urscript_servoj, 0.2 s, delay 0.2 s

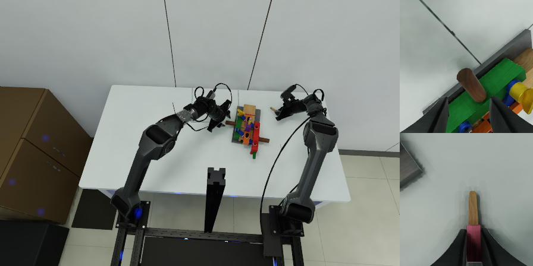R joints -16 137 -103 38 49 -83, 529 -352 15, 36 36 -86, 70 -72 -1, 13. L joints -36 132 -109 -17 44 -77, 423 -67 85, 22 -46 -86, 70 -54 47, 39. Camera -179 21 1016, 49 3 -87, 4 -100 -1
servoj([-0.2720, 2.3909, -1.7942, 0.6681, 0.8508, -1.4453]) # right
rq_move(223) # right
servoj([-0.6271, 2.3041, -1.9094, -0.2925, 0.7698, -1.3513]) # left
rq_move(156) # left

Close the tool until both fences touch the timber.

servoj([-0.2720, 2.3909, -1.7941, 0.6681, 0.8508, -1.4463]) # right
rq_move(255) # right
servoj([-0.6967, 2.2746, -1.8553, -0.0366, 0.6889, -1.2484]) # left
rq_move(154) # left
